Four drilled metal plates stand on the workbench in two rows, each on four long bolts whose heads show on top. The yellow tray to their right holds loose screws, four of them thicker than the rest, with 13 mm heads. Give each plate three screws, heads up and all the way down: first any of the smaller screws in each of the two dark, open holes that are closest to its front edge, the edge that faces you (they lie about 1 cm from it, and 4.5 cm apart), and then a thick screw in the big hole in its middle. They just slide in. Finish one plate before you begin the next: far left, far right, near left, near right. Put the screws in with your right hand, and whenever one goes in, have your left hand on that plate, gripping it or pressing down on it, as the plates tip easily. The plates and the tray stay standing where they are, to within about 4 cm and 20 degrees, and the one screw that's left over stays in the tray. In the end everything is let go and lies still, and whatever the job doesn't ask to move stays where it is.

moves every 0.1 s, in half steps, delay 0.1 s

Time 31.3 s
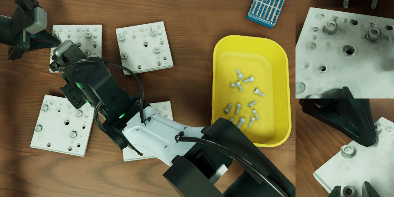C572 R460668318442553561573501569017 L452672334580560505511494401000

R550372506504524502500 L494530487493502507500
R562400504502526500500 L493530489493502507500
R575424499497526496500 L494530487493502509500
R576432502497526496500 L491532489493502509500
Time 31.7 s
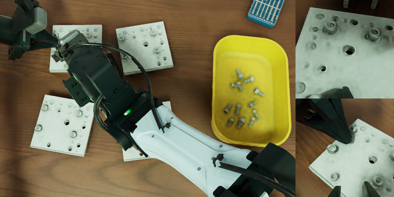C572 R469660314452563561579500561017 L452672334580560505511494401000

R582424508498528500500 L491532489493502509500
R586422509496530499500 L493532489493502509500
R580426508498528500500 L493532489493502509500
R577428510498528502500 L493530489493502507500
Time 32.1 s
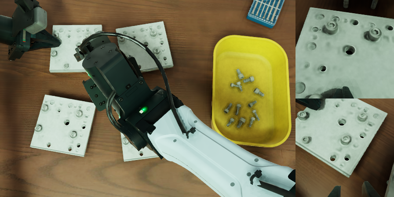C572 R484658311467574558587500550017 L452672334580560505511494401000

R582434506496528499500 L493530489493502507500
R578436506496526499500 L493530489493502509500
R577434510498526502500 L491532489495502509500
R578432508498528502500 L491532489495502509500
